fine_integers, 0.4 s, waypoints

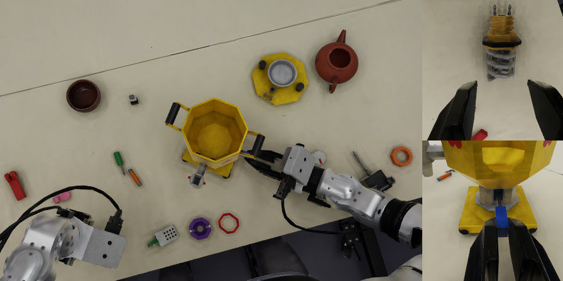R 260 -69 45, 58 79 -20, 81 -59 -1, 10. L 188 246 67, -1 1 -100, -86 51 1, 45. Camera 139 34 833, 21 -5 -98, -22 -97 0
26043,-6938,4529,-18483,-9284,-14988,960,18810,24560,6705,15483,-27320,-207,4466

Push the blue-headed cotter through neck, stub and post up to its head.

26240,-6685,4624,-18571,-9264,-14903,0,18899,24588,6701,15483,-27325,-174,4486
